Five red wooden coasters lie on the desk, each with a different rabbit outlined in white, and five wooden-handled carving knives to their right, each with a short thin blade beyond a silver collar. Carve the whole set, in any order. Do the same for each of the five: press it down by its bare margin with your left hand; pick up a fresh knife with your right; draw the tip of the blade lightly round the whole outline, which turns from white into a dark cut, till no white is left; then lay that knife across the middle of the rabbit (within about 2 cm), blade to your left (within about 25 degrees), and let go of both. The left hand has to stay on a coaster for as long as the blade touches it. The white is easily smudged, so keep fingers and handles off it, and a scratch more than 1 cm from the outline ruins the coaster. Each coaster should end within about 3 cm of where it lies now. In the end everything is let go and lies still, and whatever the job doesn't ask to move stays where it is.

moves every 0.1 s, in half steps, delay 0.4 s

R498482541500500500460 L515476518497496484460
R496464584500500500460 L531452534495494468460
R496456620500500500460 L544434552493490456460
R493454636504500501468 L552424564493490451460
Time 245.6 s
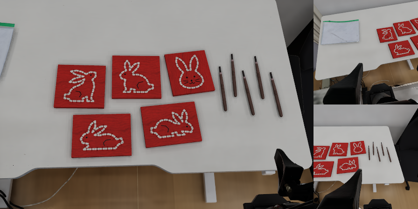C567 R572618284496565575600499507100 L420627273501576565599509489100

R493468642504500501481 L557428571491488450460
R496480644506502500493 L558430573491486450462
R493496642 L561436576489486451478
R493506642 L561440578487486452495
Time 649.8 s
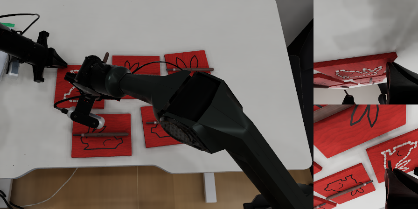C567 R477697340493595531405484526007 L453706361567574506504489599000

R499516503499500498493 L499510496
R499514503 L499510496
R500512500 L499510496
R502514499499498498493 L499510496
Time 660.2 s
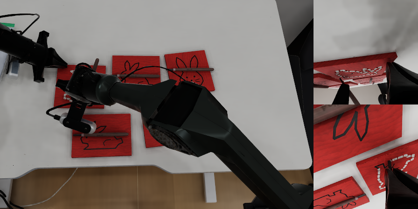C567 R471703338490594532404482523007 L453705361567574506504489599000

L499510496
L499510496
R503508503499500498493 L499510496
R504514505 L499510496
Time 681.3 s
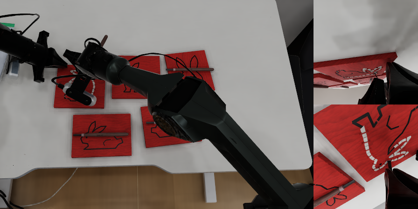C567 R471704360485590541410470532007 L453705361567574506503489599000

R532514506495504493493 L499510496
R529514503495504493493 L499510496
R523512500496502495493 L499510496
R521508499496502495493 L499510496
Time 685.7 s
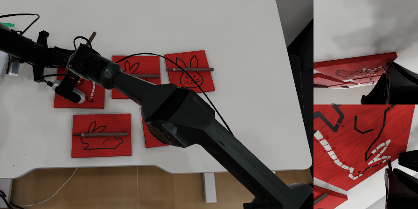C567 R461704364477585547412461528007 L453705361567574506503489599000

R499468479497498499493 L499510496
R500468470495496498493 L499510496
R497472463494494496493 L499510496
R495478462496494495493 L499510496
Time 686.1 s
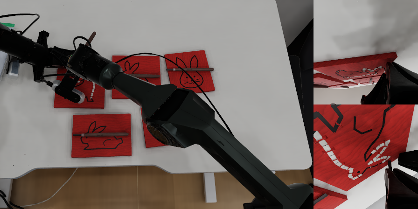C567 R461704364477585547412461528007 L453705361567574506503489599000

R493480462497494497493 L499510496
R493482468497494497493 L499510496
R493486479 L499510496
R493490486500496500493 L499510496
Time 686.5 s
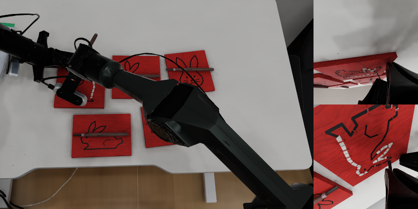C567 R464702359480588544410466528007 L453705361567574506503489599000

R493494487498498501493 L499510496
R492496488498498501493 L499510496
R490492491 L499510496
R488494491 L499510496
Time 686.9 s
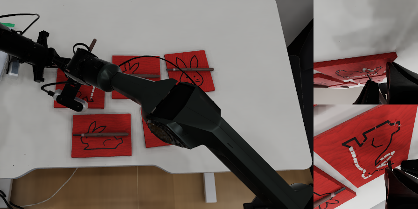C567 R464702355482589541409469527007 L453705361567574506503489599000

R488496491 L499510496
R490496491 L499510496
R490496491 L499510496
R491496493 L499510496
R491496493 L499510496
R491496493 L499510496
R492496494 L499510496
R492494496 L499510496
R496496499 L499510496
R498496501 L499510496
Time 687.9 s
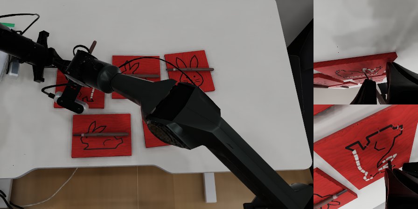C567 R464703354482590540408470527007 L453705361567574506503489599000

R499496503 L499510496
R499496503 L499510496
R499496503 L499510496
R499496503 L499510496
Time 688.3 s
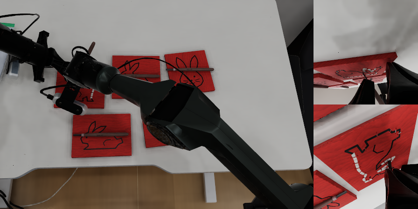C567 R464703353481590540409469526007 L453705361567574506503489599000

R499496503 L499510496
L499510496
L499510496
L499510496
L499510496
R500506500 L499510496
R498512501501500497493 L499510496
R497514499 L499510496
R500520494499498496493 L499510496
R500522487 L499510496
R497520486499496496493 L499510496
R495518487 L499510496
R494516489 L499510496
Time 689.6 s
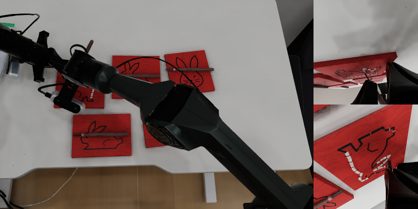C567 R462702354480589541409468526007 L453705361567574506503489599000

R493514492500498500493 L499510496
R495514493 L499510496
R497514492 L499510496
R495512493 L499510496
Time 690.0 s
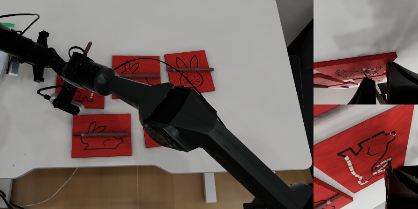C567 R461703353480589541409468525007 L453705361567574506503489599000

R500510494 L499510496
R502510495 L499510496
R506498500499500498493 L499510496
R506486506502500499493 L499510496
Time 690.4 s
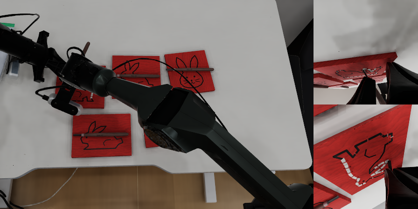C567 R460703353479589541409467524007 L453705361567574506503489599000

R506490506 L499510496
R506496504 L499510496
R505510502 L499510496
R507520502 L499510496
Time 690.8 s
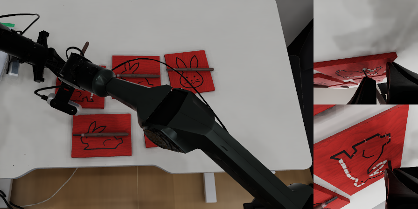C567 R459703353479588541409467524007 L453705361567574506503489599000

R510524503499502498493 L499510496
R514528504 L499510496
R522526507498502494493 L499510496
R527520512498504494493 L499510496
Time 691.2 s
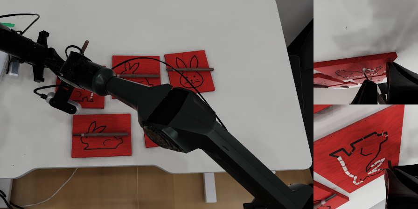C567 R459702353478588542409466524007 L453705361567574506503489599000

R528516513498504494493 L499510496
R527514512498504494493 L499510496
R526516508498504494493 L499510496
R527516503496504495493 L499510496
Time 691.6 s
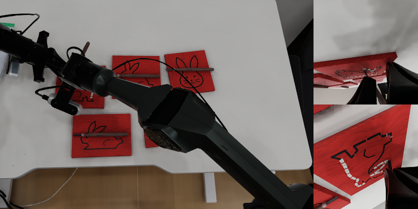C567 R460703354479588541409467525007 L453705361567574506503489599000

R529516503496504495493 L499510496
R529516503495502493493 L499510496
R530516506495504493493 L499510496
R532514506495504493493 L499510496
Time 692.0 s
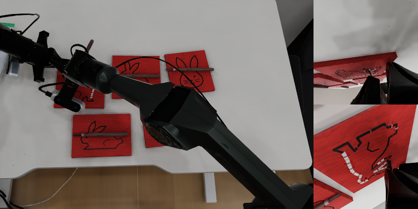C567 R462704356480589542409467526007 L453705361567574506503489599000

R534514505495504493493 L499510496
R536516504497504492493 L499510496
R534516505497504492493 L499510496
R531516504495504493493 L499510496
